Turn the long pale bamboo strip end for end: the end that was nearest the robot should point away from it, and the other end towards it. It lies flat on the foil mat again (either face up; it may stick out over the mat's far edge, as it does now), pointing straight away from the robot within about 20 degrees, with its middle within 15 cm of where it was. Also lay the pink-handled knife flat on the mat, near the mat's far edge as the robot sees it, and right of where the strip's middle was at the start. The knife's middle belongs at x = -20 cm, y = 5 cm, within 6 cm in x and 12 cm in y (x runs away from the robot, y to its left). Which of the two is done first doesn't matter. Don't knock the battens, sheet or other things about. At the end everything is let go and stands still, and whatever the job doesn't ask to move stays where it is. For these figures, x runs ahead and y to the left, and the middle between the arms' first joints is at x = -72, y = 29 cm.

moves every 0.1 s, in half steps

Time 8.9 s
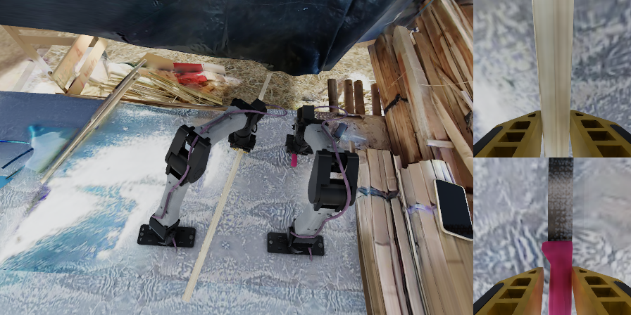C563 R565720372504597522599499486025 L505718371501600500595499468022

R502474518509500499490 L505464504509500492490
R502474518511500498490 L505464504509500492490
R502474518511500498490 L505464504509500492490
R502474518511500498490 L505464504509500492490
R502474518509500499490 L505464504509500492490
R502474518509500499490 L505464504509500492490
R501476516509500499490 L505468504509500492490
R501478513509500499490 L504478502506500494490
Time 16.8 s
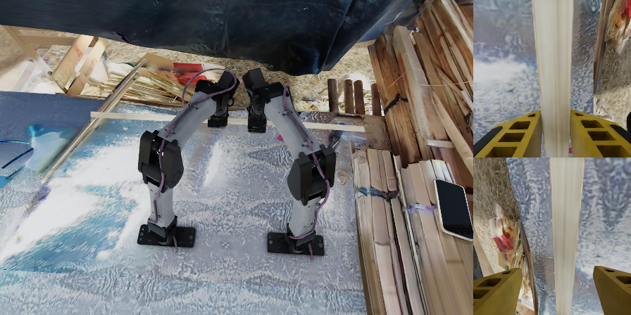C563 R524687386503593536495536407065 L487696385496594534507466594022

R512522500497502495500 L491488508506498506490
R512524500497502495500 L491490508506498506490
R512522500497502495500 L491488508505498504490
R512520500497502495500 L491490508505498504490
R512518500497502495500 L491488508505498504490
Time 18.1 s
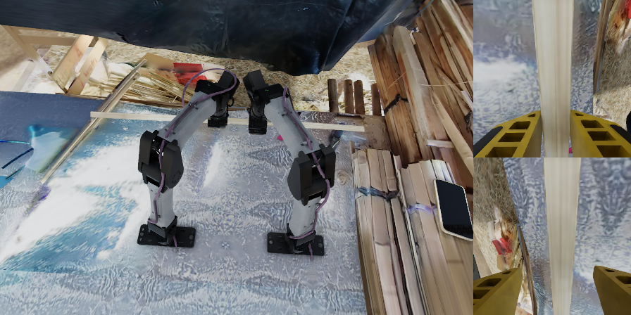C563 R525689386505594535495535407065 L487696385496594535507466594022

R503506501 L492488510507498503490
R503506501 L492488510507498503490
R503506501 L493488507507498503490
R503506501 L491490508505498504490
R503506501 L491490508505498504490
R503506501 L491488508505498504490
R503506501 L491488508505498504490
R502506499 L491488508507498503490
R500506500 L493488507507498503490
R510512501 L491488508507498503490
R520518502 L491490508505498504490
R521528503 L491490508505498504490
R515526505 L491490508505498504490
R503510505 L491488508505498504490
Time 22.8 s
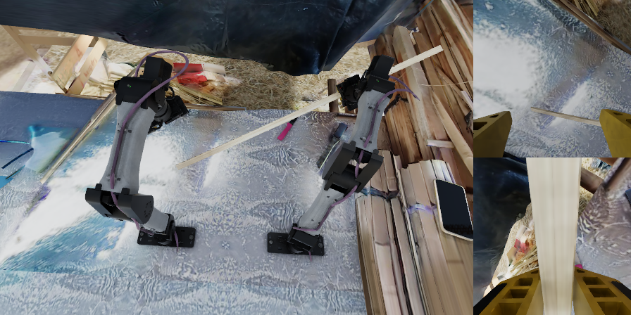C563 R603672407497575566545560434021 L444661364494591540588486545081

R531500490509430504490 L454492491509572518505
R464520461494432501490 L463494497508566514505
R413532443482436502490 L468494498507562512500
R367540441473444498490 L477494500508556509500
R349538438471452495490 L482496502509552506500
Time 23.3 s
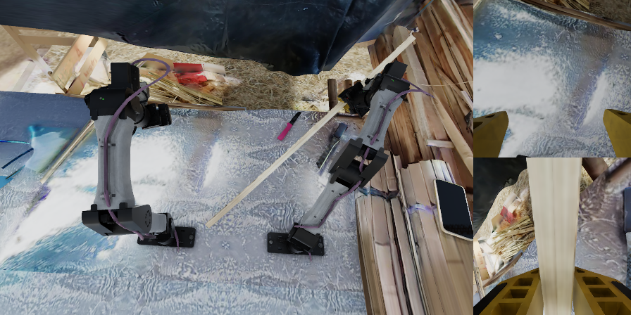C563 R599679400478581554566553447021 L432659361497589545599495516086

R344524441471462487490 L489496505509546504505
R355514448476468480490 L493496507508540502505
R370522461476474477490 L497498511509534499506
R378540467474476476490 L502500511506528499500
R385556474470480474490 L506500513505522497500
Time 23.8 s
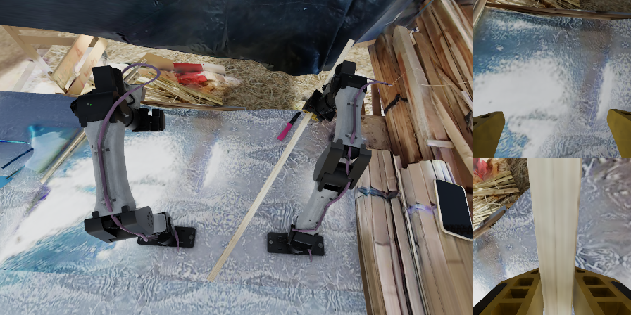C563 R572684393477591535582537457021 L428658360502588548600498501093

R389564480468482475490 L508500514505516497500
R391570487470482474490 L511500514504512495500
R395584494467482473490 L508502514504510495500
R401602503466484472490 L508502514504508495500
R404604508467484469490 L508500514504508495500
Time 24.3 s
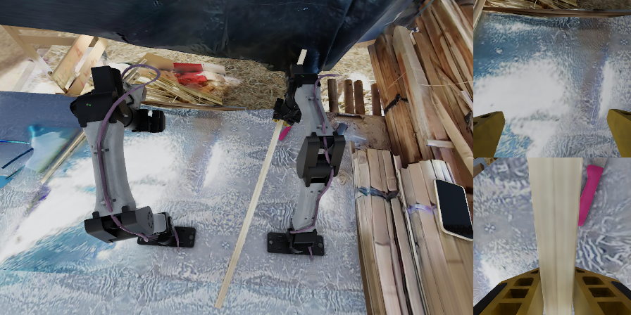C563 R545699392491599514594513470021 L429657360503588548600499496093

R409602512472484470490 L508502514503506493500
R415598515475482471490 L508502514503506493500
R436596514481486474490 L508502514503506493500
R454592512486490478490 L508502514503506493500
R474580516493496481490 L508502514503506493500
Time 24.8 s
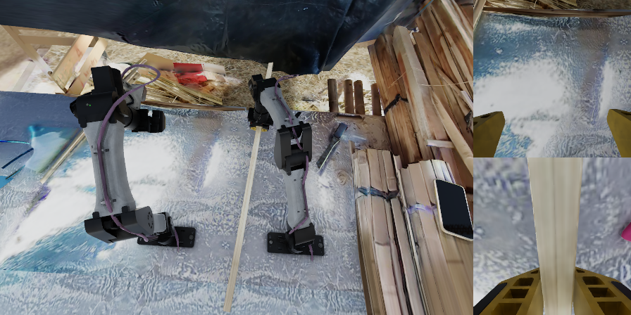C563 R529718396505600503598495482021 L429657360503588548600499496093

R481568533504498483490 L508502514503506493500
R488558541512498488490 L507502515504506495500
R490554541513498490490 L505504511502504496500
R488550531509498492490 L503504508
R491554527507498493490 L501504506
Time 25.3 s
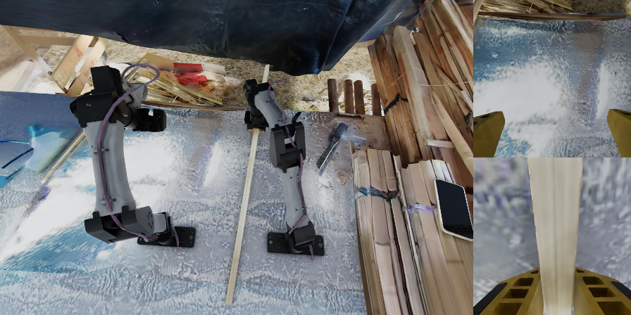C563 R528726400510599504598491483021 L430657361506587550600497494093

R492550529510498494490 L500502504
R493544530512500493490 L499502506
R494538532513500494490 L500504504
R492536533513500494490 L499504503
R494530532513500494490 L498504504
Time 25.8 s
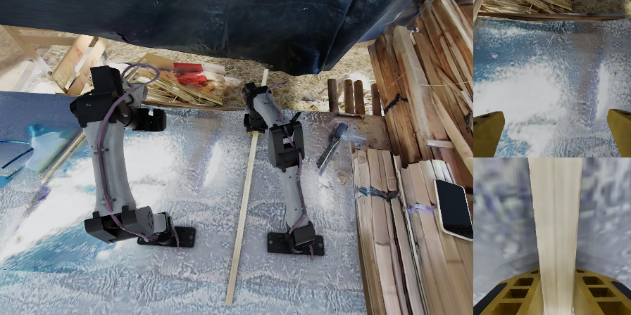C563 R528730400510599504598490484021 L430657361506586550600496493093

R494522532513500494490 L499504503
R494514532513500494514 L499504503
R494508532513500494500 L500504504
R494508532513500494535 L500504504
R492512517507500496523 L500502504
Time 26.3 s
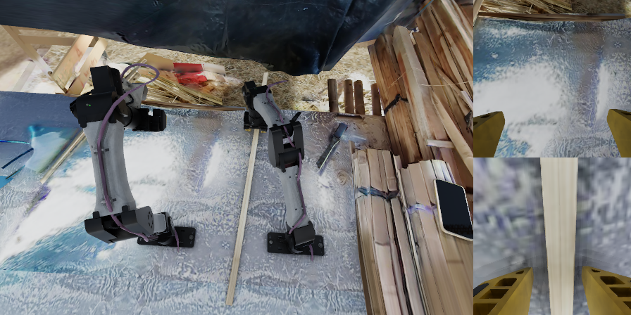C563 R528729404512599510598490483050 L430657361506586550600496493093

R493516507502500496512 L500504504
R492516503 L500504504
R492518498 L500504504
R492518498 L500504504
R492504495 L499504503
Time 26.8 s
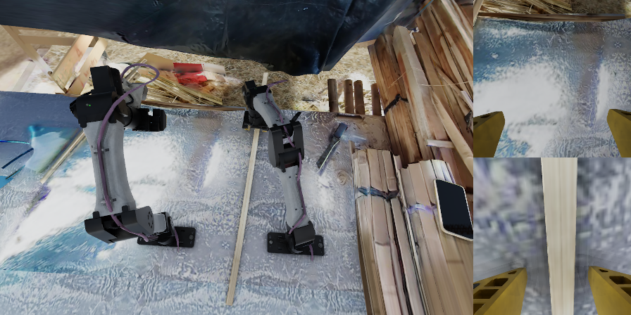C563 R528729404512599511598490483056 L430657362506586550600496493093

R493492493 L499504503
R493464488497500499507 L499504503
R492438484500500500507 L499504503
R495412473501500502510 L499504503
R497390464502500503507 L499504503
R499382456506498506510
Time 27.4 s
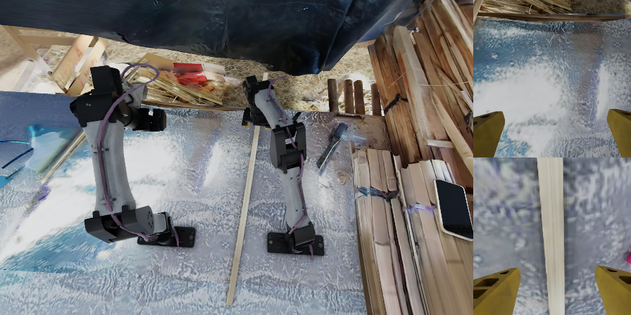C563 R529719402512599512598490483070 L430657362507586550600496493093

R500390451506498506507
R501414445504498507510
R503440444503498508507
R501464448500498507510
R501472457503498508507
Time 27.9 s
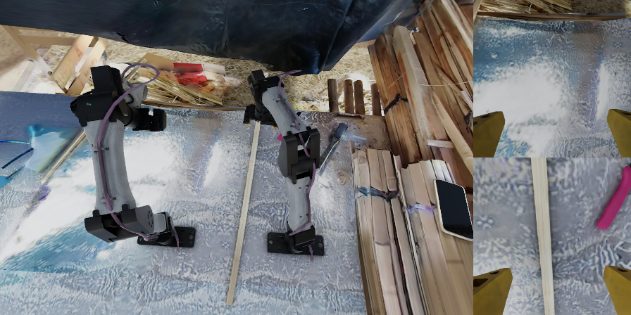C563 R531704392510598515598493483086 L430658362507587550600496493093

R498476473505498509510
R494480483505498509507
R491484494505498509500
R492490498503498505500
R492494498
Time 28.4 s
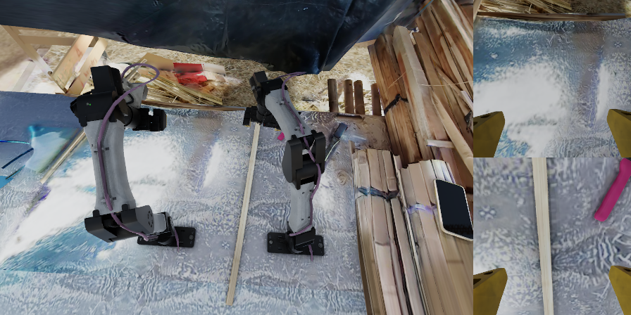C563 R531701389507598517598495483094 L430658362507587550600496493093

R493494500
R493494500
R493494500
R494494499
R493494500
R494494499
R494494499
R494494499
R494494499
R494494499
R494494499
R497496499
hold
